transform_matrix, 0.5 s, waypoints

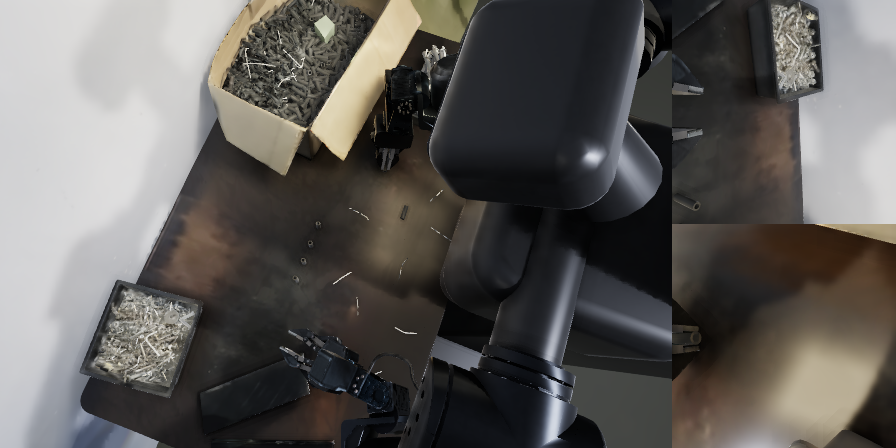R 196 -208 21, -7 31 -95, -95 -30 -3, 8. L 230 239 122, 87 -8 -49, -9 -100 0, 26. Camera 162 197 953, 9 -23 -97, -93 -36 0
right matrix: 0.295 -0.953 -0.066 0.196 -0.903 -0.301 0.306 -0.208 -0.311 -0.030 -0.950 0.021; gripper: 0.008
left matrix: 0.487 -0.094 0.868 0.230 -0.049 -0.996 -0.080 0.239 0.872 -0.004 -0.490 0.122; gripper: 0.026

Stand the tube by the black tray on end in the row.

right matrix: 0.451 -0.891 0.053 0.213 -0.879 -0.433 0.200 -0.146 -0.155 -0.137 -0.978 0.055; gripper: 0.000
left matrix: 0.482 -0.092 0.872 0.230 -0.048 -0.996 -0.079 0.239 0.875 -0.004 -0.484 0.122; gripper: 0.027
